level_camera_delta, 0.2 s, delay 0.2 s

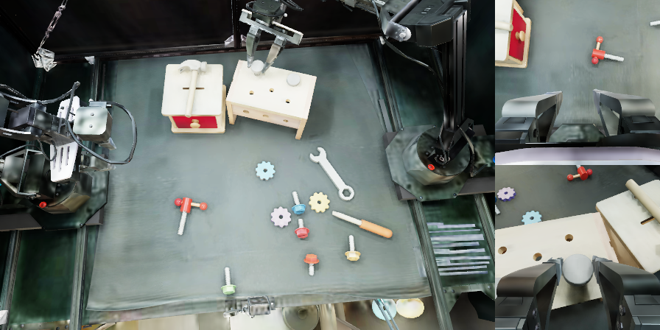R 23 661 489, -36 62 -70, -89 0 46, 30. L -276 594 225, 42 91 3, 8 -1 -100, 36. Camera 825, 0 94 33, 100 0 0

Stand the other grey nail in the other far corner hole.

R501520501499500501489 L500500500500500500501
